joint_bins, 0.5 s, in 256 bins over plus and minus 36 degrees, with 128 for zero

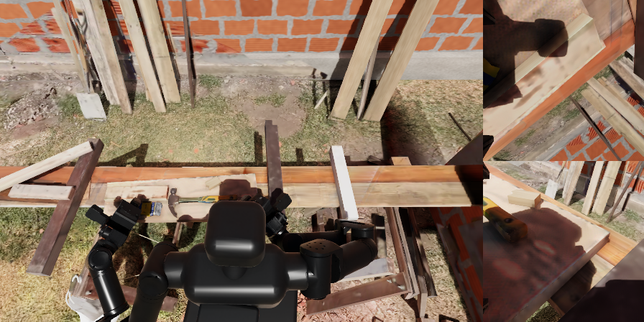R joints -37 -53 91 -151 -110 -51 -57, 328 -30 93, 62 47 -63, -40 -50 -77, 105. L joints 37 21 58 -129 110 52 40, 323 485 87, 82 10 -57, 49 -63 60, 105. Camera -179 -38 1210, 55 3 -83, 2 -100 -2

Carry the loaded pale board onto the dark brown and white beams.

162 131 144 125 165 100 155 255 141 105 135 132 128 118 94 255
